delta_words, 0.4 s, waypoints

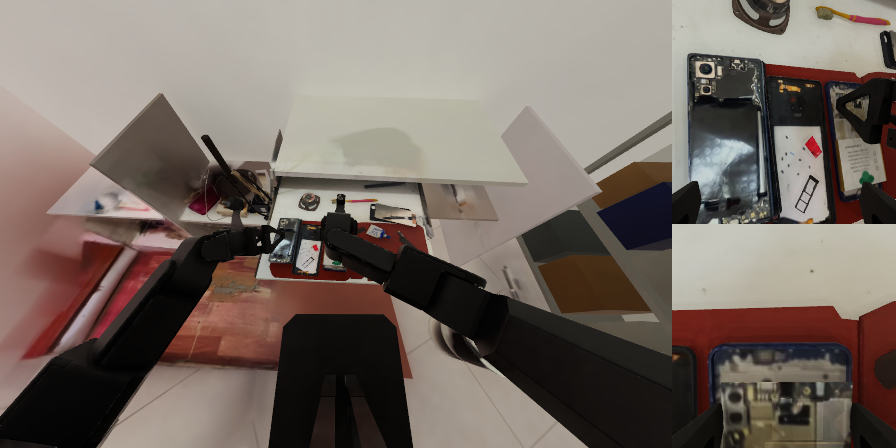R 12 566 288, 3 94 33, 100 0 -8, 66. L -181 467 229, 48 70 52, 87 -47 -17, 83. Base. Camera 593, 0 87 50, 100 0 0

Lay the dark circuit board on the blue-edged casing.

R right 1 down 2 away 3 tipaway 0 close 41 L right 0 open 1 B500500500
